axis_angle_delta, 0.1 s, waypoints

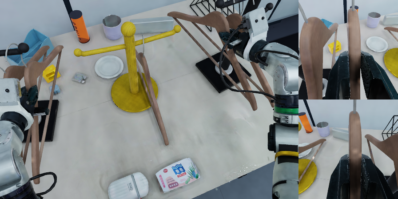R 461 -265 255, 93 22 -28, 22 -97 -4, 12. L 451 252 243, 92 -21 -32, -23 -97 -2, 12. Camera 82 75 697, 48 -16 -86, -31 -95 0

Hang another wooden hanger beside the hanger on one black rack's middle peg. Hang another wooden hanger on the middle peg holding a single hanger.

right position: -0.3 -3.7 -2.5; rotation: -0.56 0.67 -0.48 1.3; gripper: 0.0
left position: -0.2 0.5 -0.6; rotation: 0.49 -0.86 -0.14 0.6; gripper: 2.5
